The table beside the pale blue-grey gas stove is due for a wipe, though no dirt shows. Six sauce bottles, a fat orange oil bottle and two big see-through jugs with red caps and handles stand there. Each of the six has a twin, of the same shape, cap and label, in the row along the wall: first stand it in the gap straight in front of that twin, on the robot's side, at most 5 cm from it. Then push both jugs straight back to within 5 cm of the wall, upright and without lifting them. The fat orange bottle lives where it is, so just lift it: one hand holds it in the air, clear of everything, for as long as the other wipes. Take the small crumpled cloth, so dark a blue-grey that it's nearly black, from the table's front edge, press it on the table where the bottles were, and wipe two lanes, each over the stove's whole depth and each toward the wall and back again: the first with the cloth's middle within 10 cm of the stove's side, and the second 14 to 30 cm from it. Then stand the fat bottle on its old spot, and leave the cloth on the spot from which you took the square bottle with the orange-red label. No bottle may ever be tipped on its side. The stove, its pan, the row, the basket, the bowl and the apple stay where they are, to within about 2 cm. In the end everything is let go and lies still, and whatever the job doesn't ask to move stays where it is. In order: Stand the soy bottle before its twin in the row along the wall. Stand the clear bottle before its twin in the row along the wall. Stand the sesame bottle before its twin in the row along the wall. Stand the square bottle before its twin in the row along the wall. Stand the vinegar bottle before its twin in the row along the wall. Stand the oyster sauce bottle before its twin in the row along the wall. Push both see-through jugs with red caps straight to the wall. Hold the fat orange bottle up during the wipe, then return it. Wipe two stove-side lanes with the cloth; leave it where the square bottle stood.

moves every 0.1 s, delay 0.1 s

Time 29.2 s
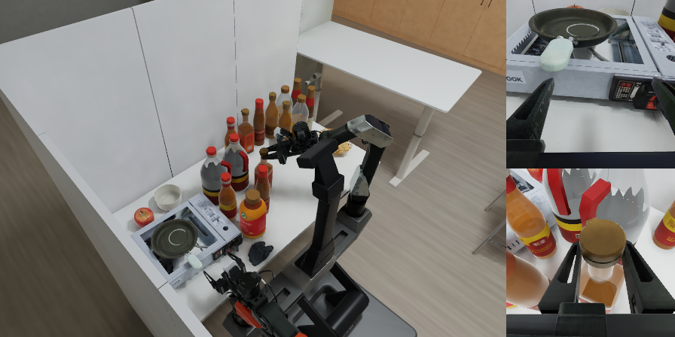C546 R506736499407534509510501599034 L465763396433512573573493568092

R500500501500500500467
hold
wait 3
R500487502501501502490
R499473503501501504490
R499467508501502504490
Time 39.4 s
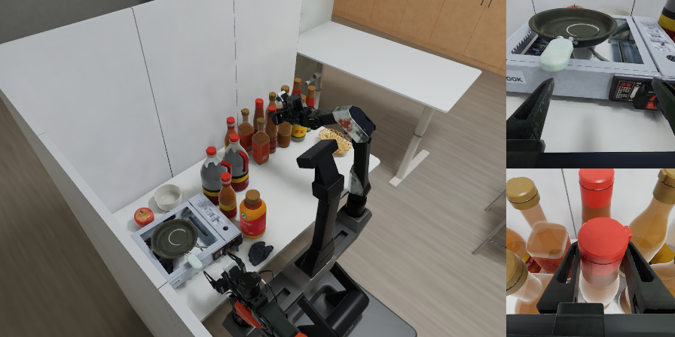C546 R517733566439534572576500564037 L465763396433512573573493568092

R502499500500501500520
R502498500
R501498499
R501498499
R501498499
hold
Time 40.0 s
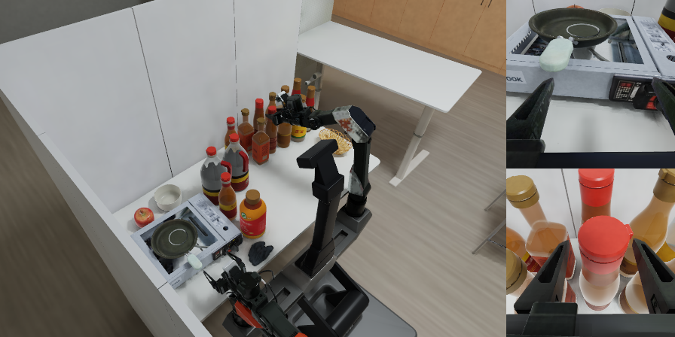C546 R518734566440535572577500564058 L465763396433512573573493568092

hold
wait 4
R506496491
R513493482500499500500
R516487462500494500500
R517483448499490500500
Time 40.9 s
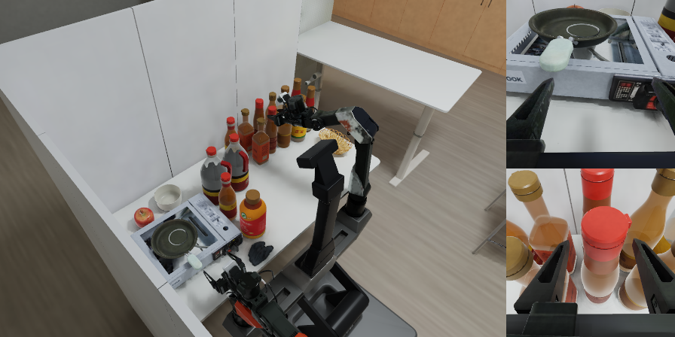C546 R521733560439536571576500566058 L465763396433512573573493568092

R503483434499483500500
R489484428500477501500
R475490425499473500500
R469496427499473499500
R464499428499473498506
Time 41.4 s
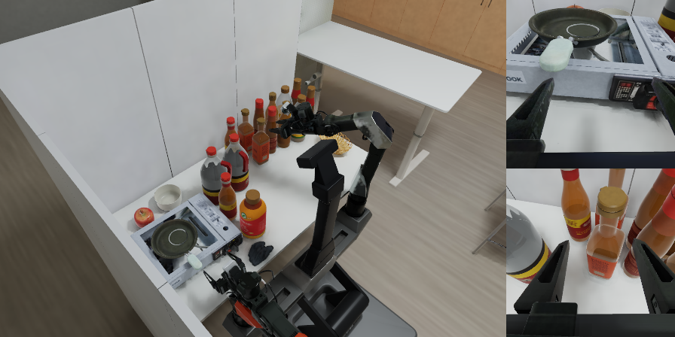C546 R515729529420539545549500587058 L465763396433512573573493568092

R462501429499473498506
R460504429499473497506
R460509429500474496500
R460510429500475496500
R460512428500475496500
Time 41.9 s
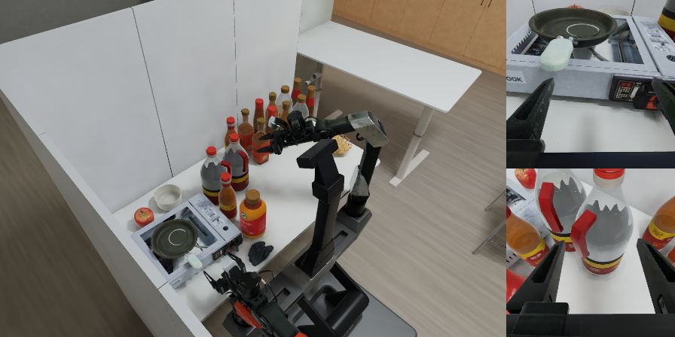C546 R499726496409540508509500600066 L465763396433512573573493568092

R461513431500476497500
R463515434500477497500
R471516449500483497500
R478515463500488498500
R487513481501494498500
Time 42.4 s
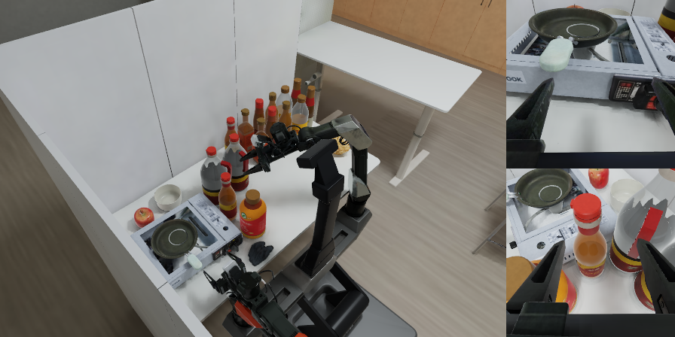C546 R485728470411541479478501597066 L465763396433512573573493568092

R493509492501498498500
R497505498
R498503499
R498503499
R498503500
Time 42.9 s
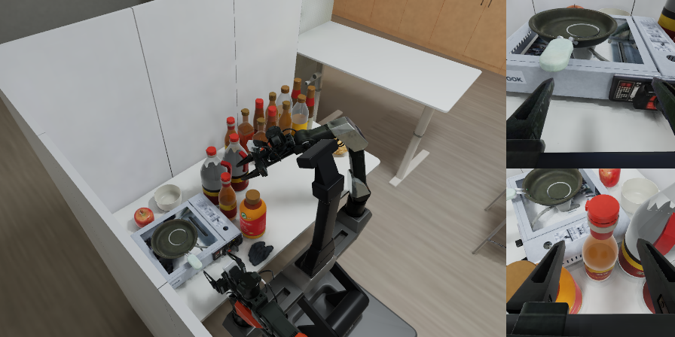C546 R484730468412542478476500597066 L465763396433512573573493568092

R499503500
hold
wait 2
R490505498
R480509497
R472515495
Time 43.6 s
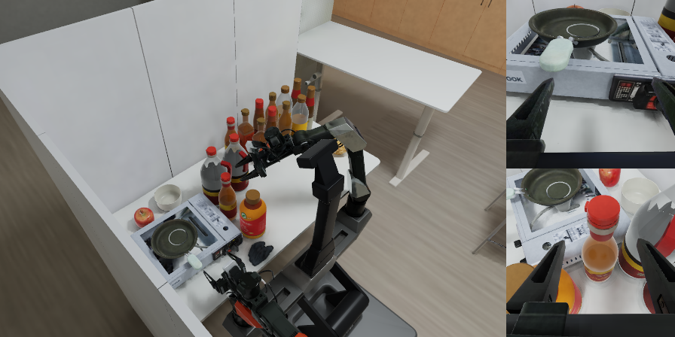C546 R481730467412542478476500597066 L465763396433512573573493568092

R469520494
R471520493500499499491
R475519493500499499491
R485513496500500499460
R493508497500500499460
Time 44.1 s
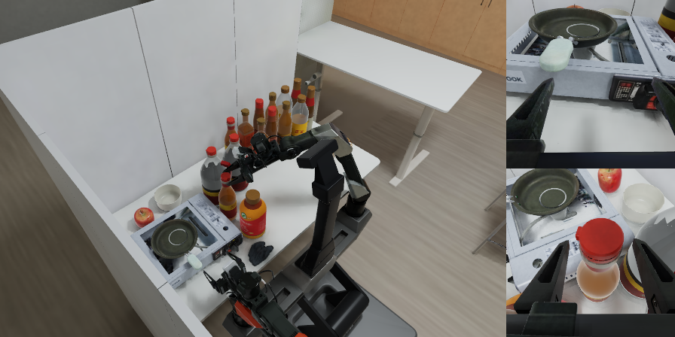C546 R470737465412542477475500597045 L465763396433512573573493568092

R498502498500500500460
R499500499500500500465
R500500499500500500466
R500500499500500500466
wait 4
R501484500499500502490
R502468501499501504490
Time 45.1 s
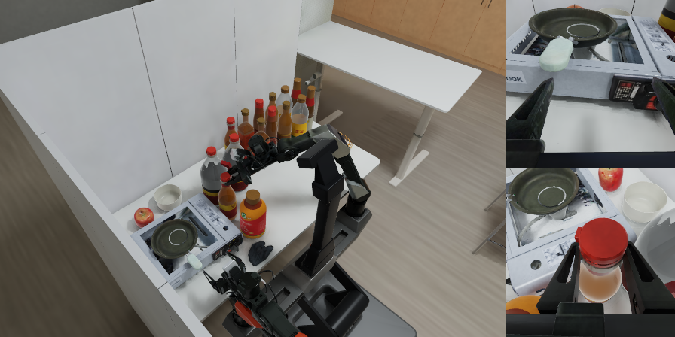C546 R469737465412543478475500597035 L465763396433512573573493568092

R509463505499503505490
R515457509499505507490
R528458519499509508490
R538460526498512509490
R544464534499514509490
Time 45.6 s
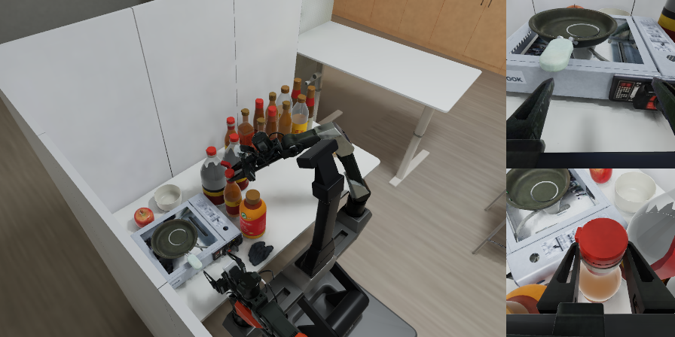C546 R477735470413547488486500599035 L465763396433512573573493568092

R544464539499515510490
R543463544499516510490
R543465545499516510490
R539467547499517510490
R536469550499518510490
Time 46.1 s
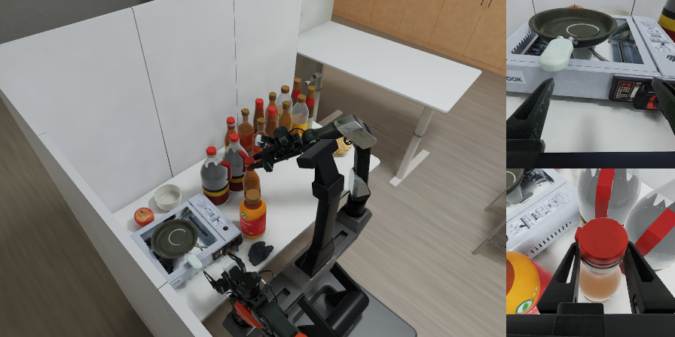C546 R496734488412547510511499599035 L465763396433512573573493568092

R530470553500519510490
R526472555500520509490
R516473555500519509490
R509475553501518508490
R495478551501516507490
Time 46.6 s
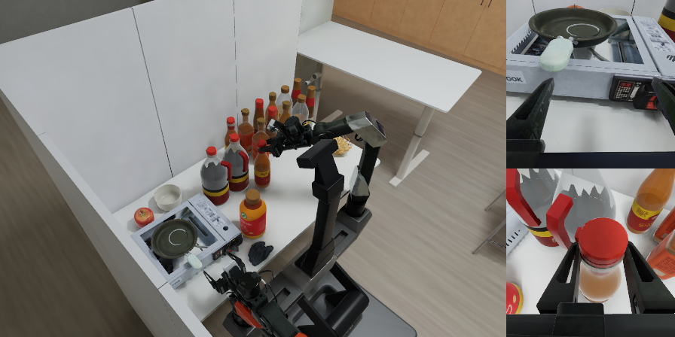C546 R505732511418545535539500592035 L465763396433512573573493568092

R482479548501514507490
R472484542501512506490
R468490538501510504490
R468495532501508503490
R469497529501507504490
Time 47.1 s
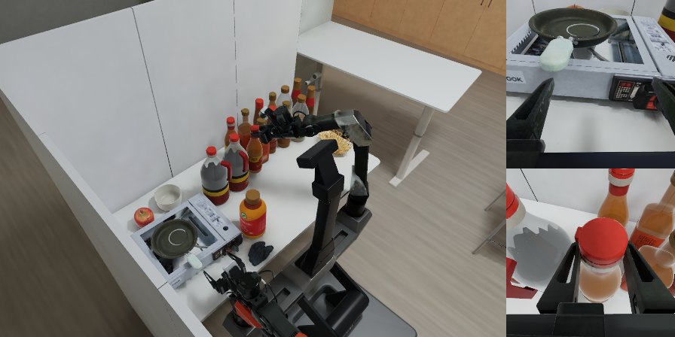C546 R495729528424542549554500584035 L465763396433512573573493568092

R476502522501505504490
R482506517501504504490
R491506511501503504490
R496503508501502504490
R500500505500501502490
